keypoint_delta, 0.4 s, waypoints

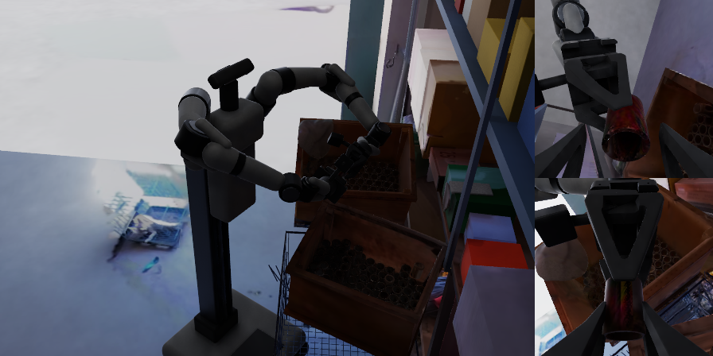R 212 922 1355, 44 24 87, 75 43 -50, 27. L 229 921 1377, -61 14 -78, -24 91 35, 56. Base. Camera 2114, 0 56 83, 100 0 0

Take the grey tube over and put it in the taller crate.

R501499500506505494491496504 L497502497508466487490535514 B500500500
